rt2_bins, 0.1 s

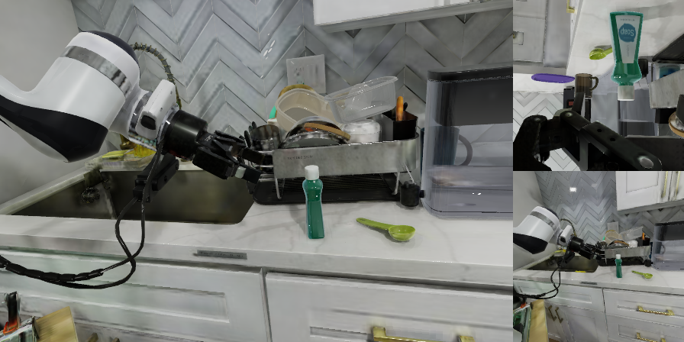R 481 -73 138, 67 -56 -49, 64 76 0, 87. Camera 188 -498 306, 52 79 -32, 81 -58 -11

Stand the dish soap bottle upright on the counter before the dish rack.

0 128 128 128 128 129 128 0
